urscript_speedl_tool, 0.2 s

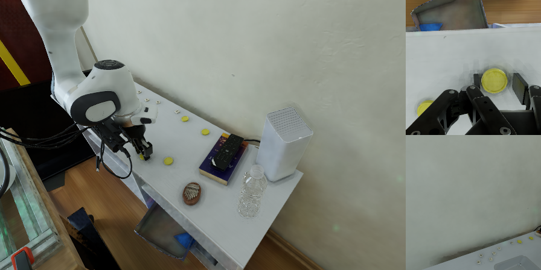R -238 561 480, 0 100 0, -72 0 69, 46. Camera 577, -2 70 71, 100 3 0

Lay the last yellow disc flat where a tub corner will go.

speedl(in_tool([-0.002, 0.001, -0.001, 0.00, 0.00, 0.00]), a=5)
rq_move(123)
